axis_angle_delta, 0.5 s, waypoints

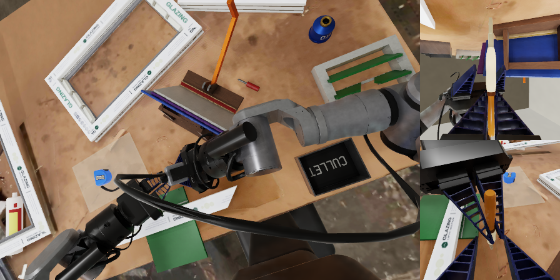R 299 142 128, 3 85 -52, 100 -4 0, 42. L 302 142 162, 31 -86 -41, 94 34 0, 11. Camera 258 -78 692, 16 17 -97, -39 -89 -22

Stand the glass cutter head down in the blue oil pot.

right position: 0.0 1.0 -0.2; rotation: -0.96 0.21 0.19 0.5; gripper: 4.2
left position: 0.0 0.0 0.0; gripper: 0.0
